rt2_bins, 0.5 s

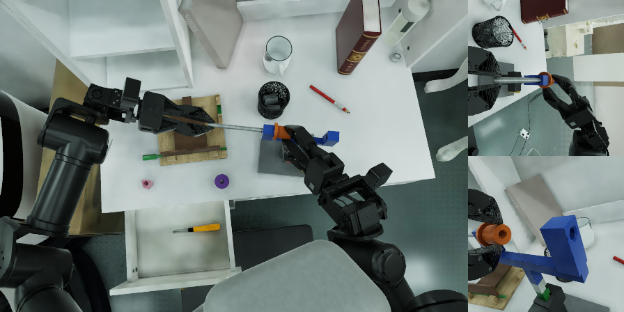R 399 -106 233, 81 39 -45, -52 12 -84, 30. L 441 74 230, -20 -92 -34, -98 21 0, 10. Camera 201 41 1003, 20 -2 -98, -10 -99 0

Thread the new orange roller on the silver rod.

0 128 128 128 128 128 128 255 127 122 128 128 128 128 255
